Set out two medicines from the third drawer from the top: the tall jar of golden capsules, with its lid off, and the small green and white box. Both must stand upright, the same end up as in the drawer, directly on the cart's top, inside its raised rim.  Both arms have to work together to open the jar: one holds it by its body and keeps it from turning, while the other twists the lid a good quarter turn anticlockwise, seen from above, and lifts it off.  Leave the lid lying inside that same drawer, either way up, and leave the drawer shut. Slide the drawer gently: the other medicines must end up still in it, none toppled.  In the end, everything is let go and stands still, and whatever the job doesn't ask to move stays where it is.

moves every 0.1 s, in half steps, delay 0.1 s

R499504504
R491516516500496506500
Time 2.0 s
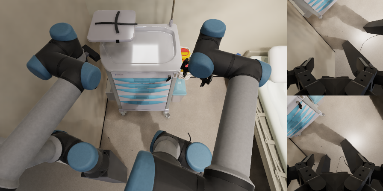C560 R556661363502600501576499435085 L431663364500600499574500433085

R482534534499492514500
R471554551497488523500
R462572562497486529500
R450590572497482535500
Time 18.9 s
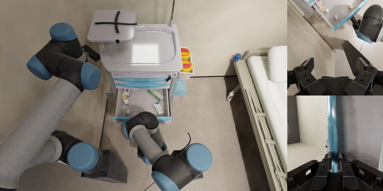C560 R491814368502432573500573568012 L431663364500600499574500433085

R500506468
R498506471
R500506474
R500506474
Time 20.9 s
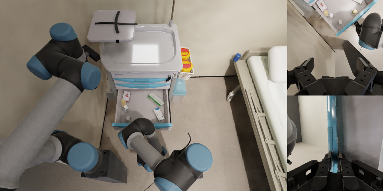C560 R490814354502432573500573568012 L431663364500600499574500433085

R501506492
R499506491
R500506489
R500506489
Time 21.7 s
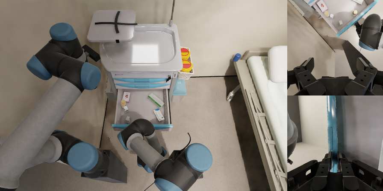C560 R490814353502432573500573568012 L431663364500600499574500433085

R501506496
R501506496
R501506496
R501506496
R501506498
R501506498
R501506496497500497514
R501506496497500497510
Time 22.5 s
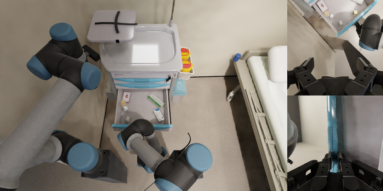C560 R490814352502432573500573568012 L431663364500600499574500433085

R501506498496500499510
R501504498
R500506494
R500508489
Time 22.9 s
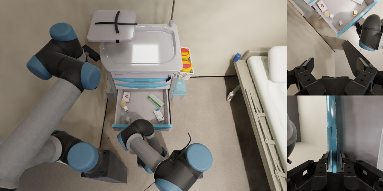C560 R490815352501433574501574567022 L431663364500600499574500433085

R498512482
R499514476
R500514478
R501504477499502497500
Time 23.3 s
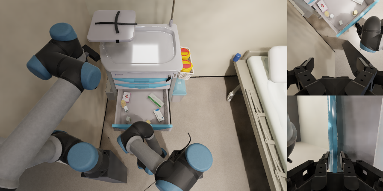C560 R490817349501433575501575567022 L431663364500600499574500433085

R501494477
R500454478490506492500
R501420487484510487500
R501388496477514482500
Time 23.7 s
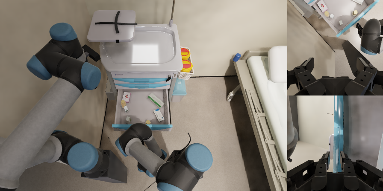C560 R491813345501436577505577564022 L431663364500600499574500433085

R502384501478514480500
R500388517475512477540
R499396530474510473540
R497406544475508471540
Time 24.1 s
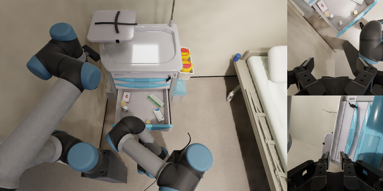C560 R491793346499449586522584550030 L431663364500600499574500433085

R499412551476506469540
R499416556474506468536
R500416554472506467523
R503416557475506466510
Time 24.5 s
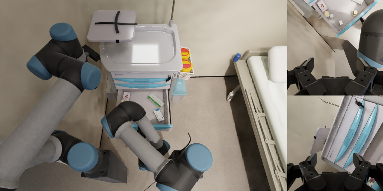C560 R491778355494465594541585534080 L431663364500600499574500433085

R506416561477504465500
R518422574484496465500
R527426584488490465500
R538432595491486462500
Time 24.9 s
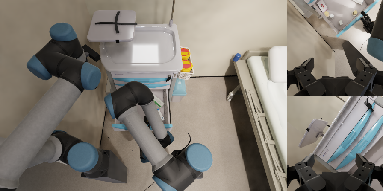C560 R492763367488480597560577523085 L431663364500600499574500433085

R541432598492486460500
R544432599494484461500
R545432598493484463500
R543432597493484463500
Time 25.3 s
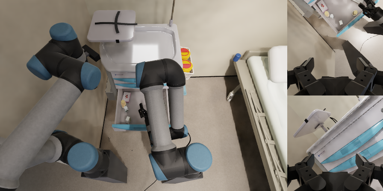C560 R499751384474490596574561526085 L431663364500600499574500433085

R543432597493484463500
R542432599494482461500
R544432599496482462500
R540428600499482465500
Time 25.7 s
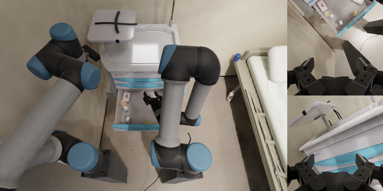C560 R507740402463503593584543533085 L431663364500600499574500433085

R536428598499482470500
R532426599502482473500
R530426598503482475500
R528426597507482477500
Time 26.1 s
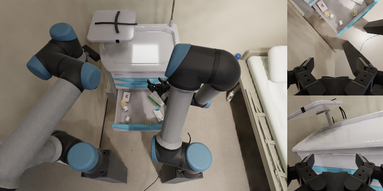C560 R513727420453512588586527543085 L431663364500600499574500433085

R528426597507480477500
R529426600505480476500
R529426600505480476500
R529428595504482478500
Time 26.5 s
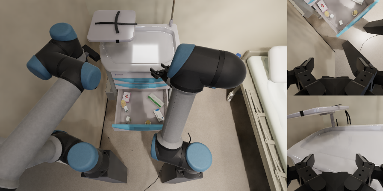C560 R517714438444517581583513554085 L431663364500600499574500433085

R528432591504482478500
R522448569502488484500
R517464550503490488500
R508486523
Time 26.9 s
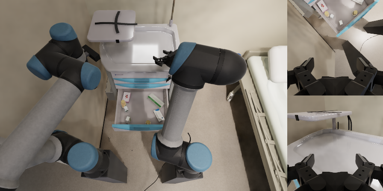C560 R521703453439522576578501563085 L431663364500600499574500433085

R506494511
hold
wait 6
L502504505
L509512521500504500500
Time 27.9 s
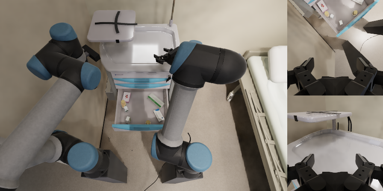C560 R522702455438523575577500564085 L431663364500600499574500433085

L520528542500508500500
L530546566500512500500
L538566584500514500500
L543586597500516500500
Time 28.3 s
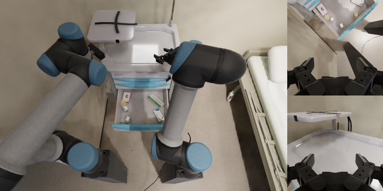C560 R522702455438523575577500564085 L435668373500600500571500429085

L548606605498520499500
L549628610498522499500
L549648610497524501500
L545666604499526502500
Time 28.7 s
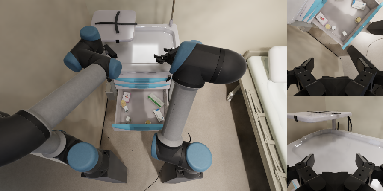C560 R522702455438523575577500564085 L444688392500600499561499421085

L539682595500526500500
L534696582500528500500
L528706565500528500500
L518712546499528502500
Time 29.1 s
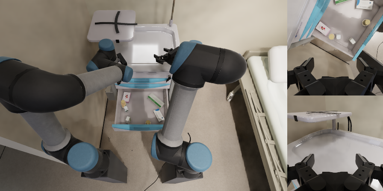C560 R522702455438523575577500564085 L452722410500600500547500412085

L510712528498528499500
L503708510497526501500
L494700493498526499500
L488686480499524502500
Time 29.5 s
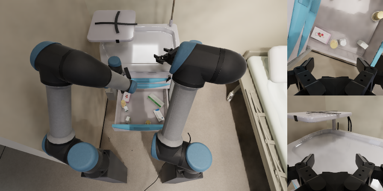C560 R522702455438523575577500564085 L454760415500600500530500405085

L484668470500522500500
L483646463499518502500
L481624460498516499500
L483600463497514501500
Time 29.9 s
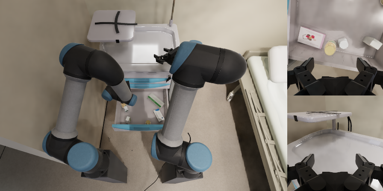C560 R522702455438523575577500564085 L452789410500600500517500402085

L487574469498510499500
L489544478500506500500
L494520489
L496506494
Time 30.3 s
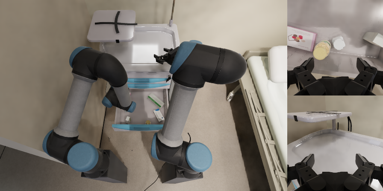C560 R522702455438523575577500564085 L450801406500600500512500401085

L497504497
L499504497
L499502497
hold
L499502497
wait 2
L501516520
L504540560
L505548575
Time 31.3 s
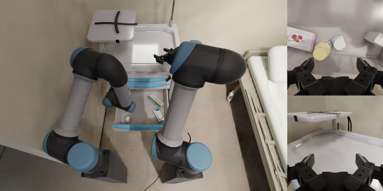C560 R522702455438523575577500564085 L450803408500600500511500401085

L501532546
L499510513
hold
hold
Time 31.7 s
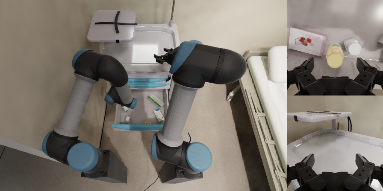C560 R522702455438523575577500564085 L450808416500600499511499401085

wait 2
L498502499500500500460
L497504501500500500460
L497504501500500500460
L499500502500500500460
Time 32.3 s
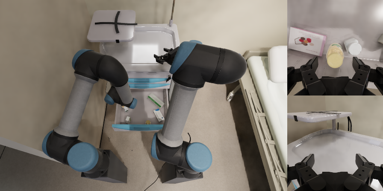C560 R522702455438523575577500564085 L450809416500600499511499401063

L500498500500500500460
L500498500500500500460
L500498500500500500470
L500496500500500500470
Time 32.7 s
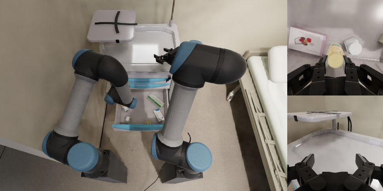C560 R522702455438523575577500564085 L450809416500600499511499401030

L500496500500500500470
L500496500
L499488502
L499480502
L501460503
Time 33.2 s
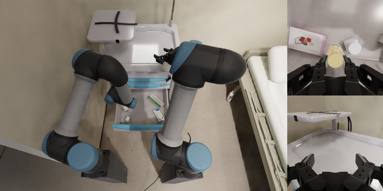C560 R522702455438523575577500564085 L450808416500600499511499401030

L502444501
L504426501
L504418501
L514410501
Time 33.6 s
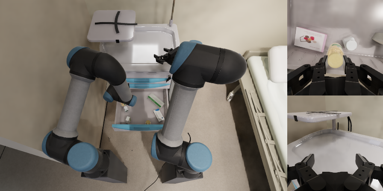C560 R522702455438523575577500564085 L450798416500600499511499401030

L526406500
L546400497
L556396494
L565394494
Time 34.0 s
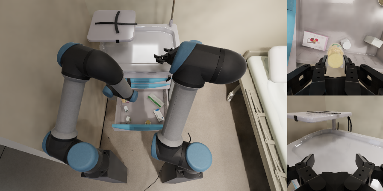C560 R522702455438523575577500564085 L455781415500600499511499401030

L567394494
L569394493
L568394492
L569394495
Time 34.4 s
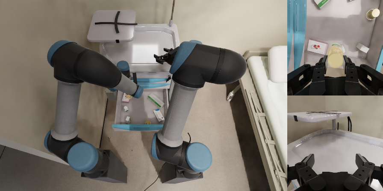C560 R522702455438523575577500564085 L467762413500600499511499401030

L569394495
L571392496
L569392495
L566392507
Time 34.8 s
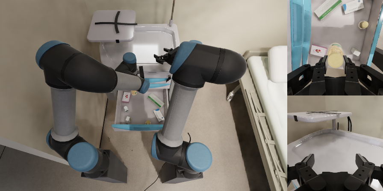C560 R522702455438523575577500564085 L479743412500600499511499401030

L562396516
L554398537
L550400548
L545400561
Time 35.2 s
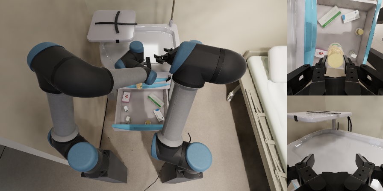C560 R522702455438523575577500564085 L489725416500600499511499401030

L543400565
L538410562
L532422554
L524446537
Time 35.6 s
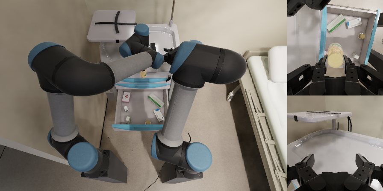C560 R522702455438523575577500564085 L497708427500600499511499401030

L516464526
L506486513
L501496507
hold
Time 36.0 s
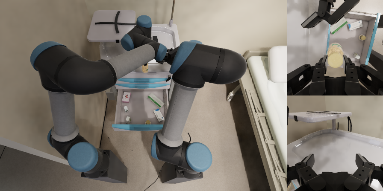C560 R522702455438523575577500564085 L499701431500600499511499401030

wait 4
L504500510
L515502538
L526506575
L533512606
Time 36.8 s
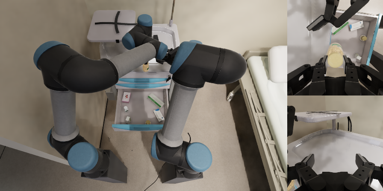C560 R522702455438523575577500564085 L501702436500600499511499401030

L535520624
L531530628
L524536624
L515538607
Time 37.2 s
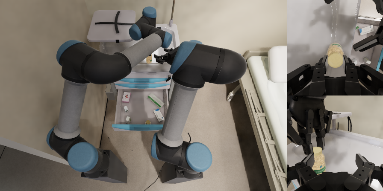C560 R522702455438523575577500564085 L507705458500600500511500401030

L508534583
L503526551
L501512520
L500504504
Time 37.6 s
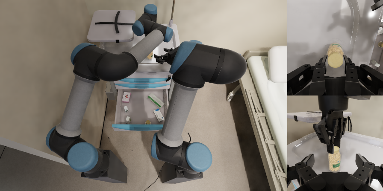C560 R522702455438523575577500564085 L509710472500600499511499401030

hold
hold
hold
hold
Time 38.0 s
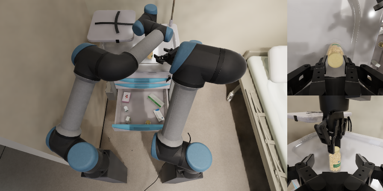C560 R522702455438523575577500564085 L509711472500600499511499401030

R483524526
R445580577
R406632617
R403626603
R442568552
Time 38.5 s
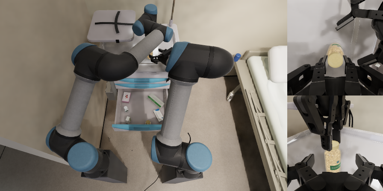C560 R512717469438523575577500564085 L509711472500600499511499401030

R480518512
R496498499
R496498499
R496498500
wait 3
R498498499500500500460
